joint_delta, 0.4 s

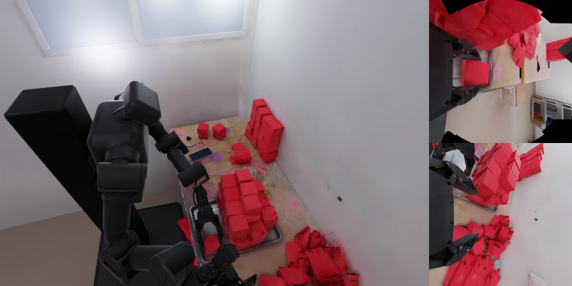R joints 13 -12 -45 -132 18 51 80, 378 -440 204, 75 31 -58, 39 -92 1, 108. L joints -25 1 -69 -93 5 49 -20, 271 -294 31, 8 -76 -65, -99 -11 1, 74. Camera 213 -674 1056, 13 70 -70, 98 -18 0

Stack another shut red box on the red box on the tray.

L490602514321560589514505
